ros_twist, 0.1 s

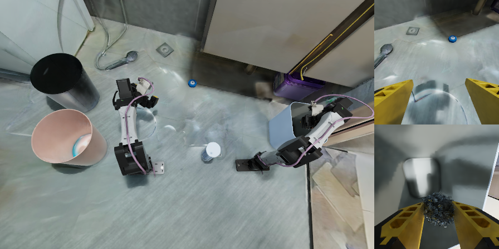R 172 -559 222, 9 -29 -95, -19 -95 26, 46. L 369 293 197, 63 -44 -64, -58 -81 -1, 93. Camera -119 185 1045, 34 -10 -93, -4 -99 10

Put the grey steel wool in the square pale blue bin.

right_twist: {linear: {x: -0.019, y: 0.008, z: -0.104}, angular: {x: 0.06, y: 0.17, z: 0.01}}
right_gripper: {position: 0.025}
left_twist: {linear: {x: 0.000, y: 0.000, z: 0.000}, angular: {x: 0.00, y: 0.00, z: 0.00}}
left_gripper: {position: 0.094}
